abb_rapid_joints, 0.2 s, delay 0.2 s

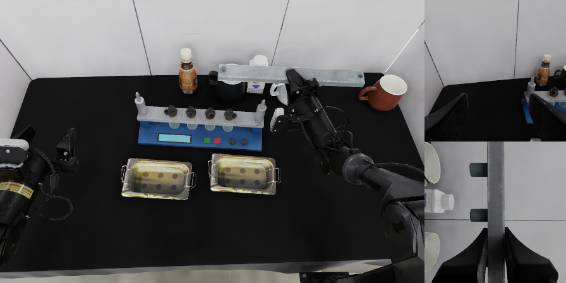R joints 1 95 -43 -15 -53 -84, 459 -242 225, 97 24 7, -8 4 100, 17. L joints -7 48 -34 15 2 -12, 308 273 270, 97 -10 -24, -12 -99 -5, 73. Camera -1 -10 755, 49 -5 -87, -7 -100 2
T_ROB_R: MoveAbsJ [1.3,95.2,-42.7,-14.7,-53.4,-83.8], vmax, fine, tool0;
T_ROB_R: g_MoveTo 17.1;
T_ROB_L: MoveAbsJ [-7.3,47.9,-33.6,15.4,2.1,-12.0], vmax, fine, tool0;
T_ROB_L: g_MoveTo 73.0;

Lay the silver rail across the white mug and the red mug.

T_ROB_R: MoveAbsJ [-11.0,97.2,-44.8,-27.6,-56.8,-74.7], vmax, fine, tool0;
T_ROB_R: g_MoveTo 0.0;
T_ROB_L: MoveAbsJ [-12.6,59.9,-36.0,1.4,-13.3,2.9], vmax, fine, tool0;
T_ROB_L: g_MoveTo 67.4;
